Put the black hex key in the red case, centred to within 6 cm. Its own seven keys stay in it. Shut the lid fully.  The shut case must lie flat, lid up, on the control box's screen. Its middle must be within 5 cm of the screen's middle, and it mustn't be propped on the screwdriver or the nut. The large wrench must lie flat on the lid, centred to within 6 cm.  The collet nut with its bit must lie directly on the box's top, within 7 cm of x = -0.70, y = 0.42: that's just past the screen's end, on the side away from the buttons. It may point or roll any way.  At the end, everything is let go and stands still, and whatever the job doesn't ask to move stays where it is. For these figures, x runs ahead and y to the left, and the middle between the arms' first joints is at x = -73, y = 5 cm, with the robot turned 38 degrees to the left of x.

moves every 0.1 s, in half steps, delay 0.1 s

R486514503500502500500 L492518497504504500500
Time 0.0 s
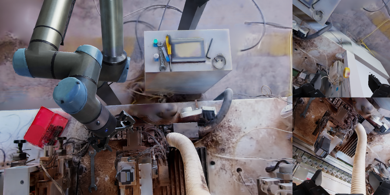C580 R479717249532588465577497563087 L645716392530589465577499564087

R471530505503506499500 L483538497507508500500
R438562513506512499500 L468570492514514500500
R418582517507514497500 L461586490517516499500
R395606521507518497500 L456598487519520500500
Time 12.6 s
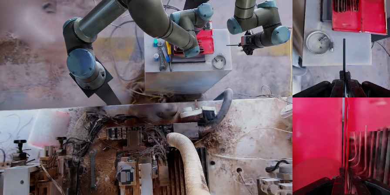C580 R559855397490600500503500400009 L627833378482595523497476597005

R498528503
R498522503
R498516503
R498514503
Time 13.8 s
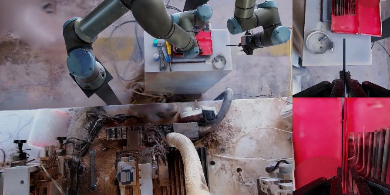C580 R559856397490600500503500400018 L627833378482595523497476597005

R503446502
R503460502
R502480501
R502488501
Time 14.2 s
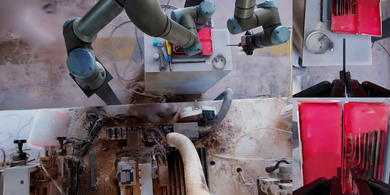C580 R559848397490600499503500400018 L627833378482595523497476597005

hold
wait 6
R488500485502506501500
R475498468501514503500
R448494432502530504500
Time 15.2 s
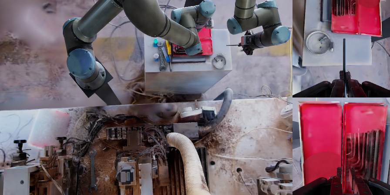C580 R558848395490599500500500400018 L627833378482595523497476597005

R431492410501540506500
R411490383501550506500 L481504504
R406490375500554507500 L461508509
R398488368500558507500 L418516515
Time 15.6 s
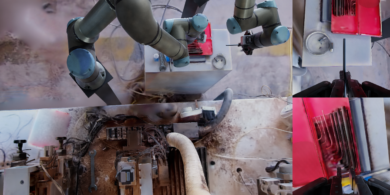C580 R543846376487599504472500404018 L624834379482595524497476597005

R398488368499558509500 L392520518
R398488368499558509528 L365526524
R398490368499556509528 L361528526
R398490368498558511527 L358530527
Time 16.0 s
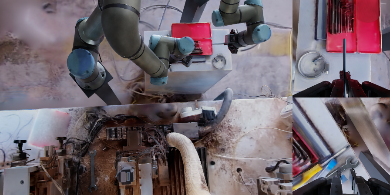C580 R525844352484598509440497420031 L603838382482595523497476597005

R397490367498558511514 L359532525
R397490367497558512500 L380538522
R396490369497556512500 L400544517
R396490372496556514500 L429554508
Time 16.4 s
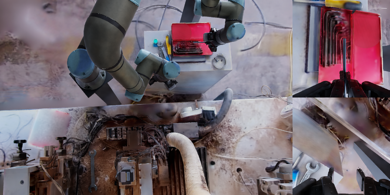C580 R506842328481597514416491447046 L580845386482596523497476597005

R395492370494558513500 L443562504
R394494372493558515500 L464558501
R392494371492558514500 L476548501
R390496375492558514500 L488534500
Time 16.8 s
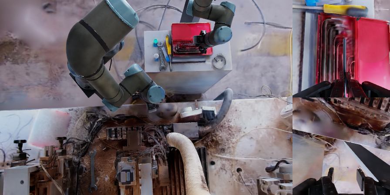C580 R487841305478596517404481480046 L572855387482596523497476597005

R389498376490558513500 L496528500
R385502379488558511500 L497514501500500500514
R384504380485558512500 L497506501500500500511
R379512384483560508500 L498500499500500500511
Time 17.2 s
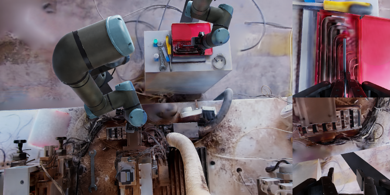C580 R467840282478596518405475517046 L571858386482596523497476597015

R380518387481562507500
R381528385479564503500 L503480499
R385536386477564502500 L503460499
R403548380478562501500 L506448501496510510500
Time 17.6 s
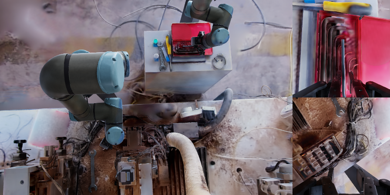C580 R445845261481597514420477556046 L572855386482596523497476597016

R419556376481560500500 L510454504494520517500
R448568368486556500500 L527466514486538534500
R465574367488554500500 L540474523482548543500
R489578375494546499500 L557480540472560553526
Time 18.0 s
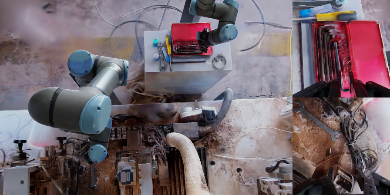C580 R434856238485598509446484582046 L576848389470593522520484597016

R497574387497540498500 L562480548464564553526
R508570401501532498500 L563482561454564551524
R512566409503528499500 L561484569450562549512
R517564416503526499500 L554488576443558547500
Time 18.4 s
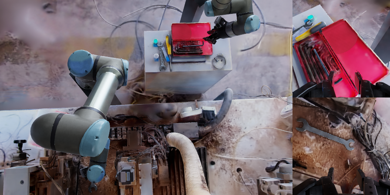C580 R434868218488599512465485592046 L587845399448584515556520580042

R517564421503524499500 L549492580440556543500
R511542453501514498500 L531496557459536528500
R511544453502514497500 L530506554455534526500
R515552446502516497500 L531516560447536528500
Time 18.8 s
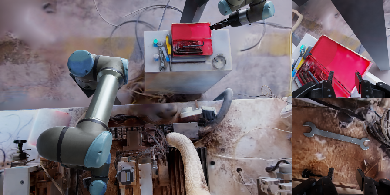C580 R437876207490599514475484596046 L593844410434575508567553552042

R520572423503522495500 L537542566435542532500
R523572429503522495500 L533560553441536527500
R520572434501522494500 L520562532460522520500
R520572437501520494500 L513546520474514512500
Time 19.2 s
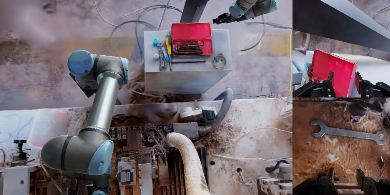C580 R440889193495599516489484598046 L599853420423563499563577512042

R515558453500514496500 L505522508490506505500
R511542467502510497500 L502510504
R505520489501506498500
R502510497
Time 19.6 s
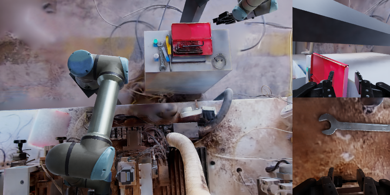C580 R442897186498599517495483599046 L600856421421562498561579507042

R502504504
hold
hold
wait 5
R508514498500502496500 L491506499
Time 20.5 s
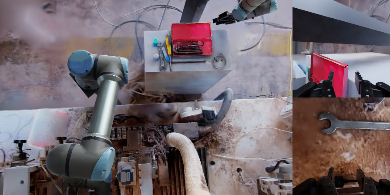C580 R442897186499599517496483599046 L600856421421562498561579507042

R515530495498502492500 L481514500
R522544495499504487500 L471522501
R522546495497504486500 L471524501
R518540497499504490500 L471524501499502502500
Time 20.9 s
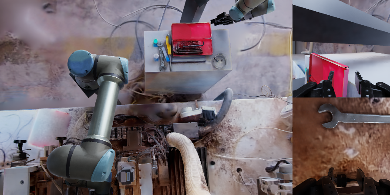C580 R446904185506599516497484599046 L596859421421562498561579507042

R512532500498502492500 L469522500
R506526501 L471520501
R508524503499500494500 L476516501
R506522501 L487510501
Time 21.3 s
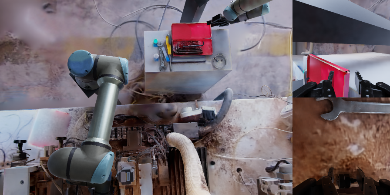C580 R448909186510598515497485599046 L591863421421561498561579506042

R508522503500500496500 L494504501
R502514501
R502506501
hold
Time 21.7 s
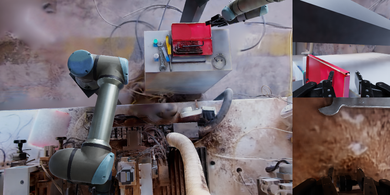C580 R449912186511598515497485599046 L591863421421561498561579506042

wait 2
R497498501500500500494
R497498501500502500494
R497498501500500500460
R499498497500500500460
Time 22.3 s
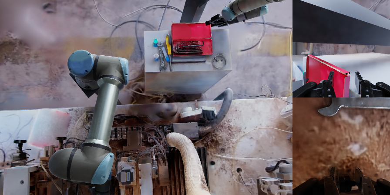C580 R449912186512598515497485599039 L591863421421561498561579506042

R499498497498500499461
R499500497500500500476
R500500500499500502476
R500500500500500500476
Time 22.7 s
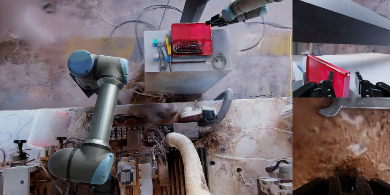C580 R448912186511598515497485599024 L591863421421561498561579506042

hold
hold
hold
hold
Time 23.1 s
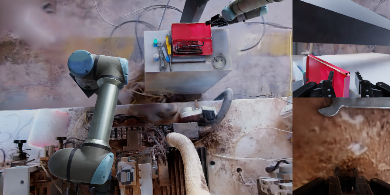C580 R448911186512598515497486599024 L591863421421561498561579506042

hold
R496490500501500503490
R490480496501500506490
R486470496502498508490
R487466494502498508490
R490470496500498507490
R492476497
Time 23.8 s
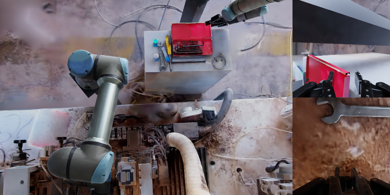C580 R446906185507599516497484599024 L591863421421561498561579506042

R497488501
R498494499
hold
hold
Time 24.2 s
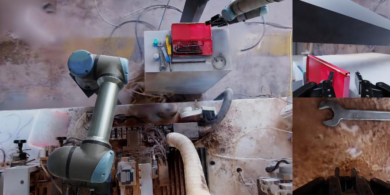C580 R445904185506599515497485599024 L591863421421561498561579506042

R496482510501498503490 L498486499514488500500
R496464518501494506490 L497474498529476499500
R492436532501488506490 L499452490552458500500
R493426538501486506490 L502442482564450503500
R489410547501484506490 L506436471574442502500
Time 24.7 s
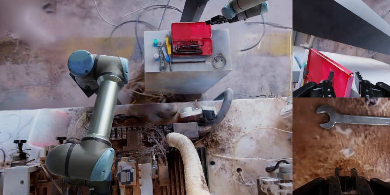C580 R444895190502599516492484598024 L590856420421561498556573540042

R486406553503482507490 L507438467573442501500
R485396561504480505490 L508444458573442501500
R482392567504478505490 L507450450572442502500
R482392574503476502490 L508460441572442502500
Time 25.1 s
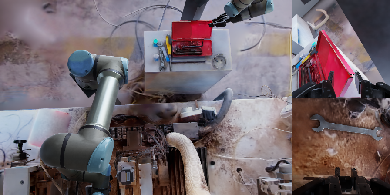C580 R441877200496598518481481596024 L591846413421561498531543585042

R480394577502476501490 L507466436573444501500
R485398585503474499490 L505476432573444501500
R486400590503472499490 L504484429573442501500
R493398616504464498490 L504498429572442502500
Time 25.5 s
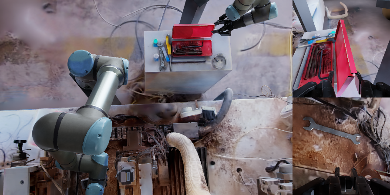C580 R438858215493598519465480592024 L592842402421562498497499600042

R497394637503460495490 L502506428572442502500
R515398658503452492490 L500518432573442503500
R528410659502450489490 L498524435574442502500
R559430659504446490490 L499532445566448501500
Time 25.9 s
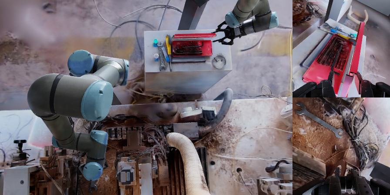C580 R440840242492598519440480578024 L592844390421561498463455581042

R578442655504444490490 L498532454558454501500
R610458649504442493490 L497540460558454501500
R625466644504442493490 L498544458563452501500
R644478639504442493490 L520532472544466501500
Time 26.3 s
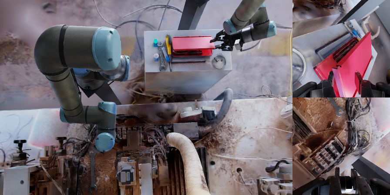C580 R457831269490598518416482551024 L591851382421562498444430544042

R646482636504442493490 L542512486521482501500
R651492632501442494490 L561496500
R652496630501444494490 L564490500
R653502629500444493490 L571478507
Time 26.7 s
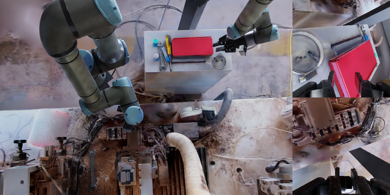C580 R484829293488598515403485518024 L600852381421561498441426532042

R653504629500444493490 L578468511
R652508630500444493490 L599444526
R653508629499444494490 L617426535
R653510629499446494490 L626412548
